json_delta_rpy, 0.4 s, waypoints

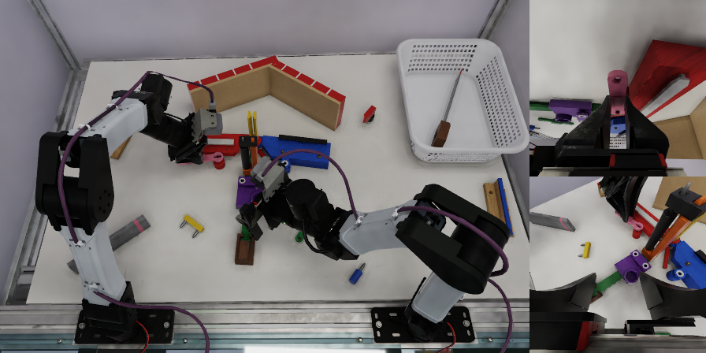R 249 42 70, 55 77 -32, 81 -59 -3, 89. L 384 169 51, 8 -63 -77, 99 12 1, 18. Camera -177 -14 929, 50 3 -87, 0 -100 -3

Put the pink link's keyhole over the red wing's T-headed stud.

{"right": {"position": {"x": 0.0, "y": -0.1, "z": -0.2}}, "left": {"position": {"x": -0.3, "y": -0.7, "z": -8.0}, "rotation": {"roll": 0.0, "pitch": 0.1, "yaw": 0.0}, "grip": 0.00}}
